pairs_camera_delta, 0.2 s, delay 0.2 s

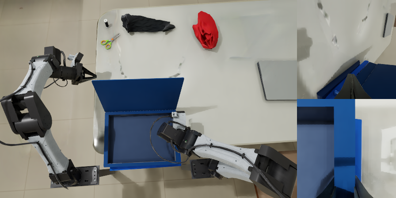R 124 141 869, -3 -13 99, 100 -3 2, 17. L -259 -107 875, 82 5 57, 55 -32 -77, 0. Camera 952, -2 -34 -94

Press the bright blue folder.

R: position x=+5 y=+6 z=+5 rotation rx=-1.2 ry=+1.5 rz=-1.0 grip=-17
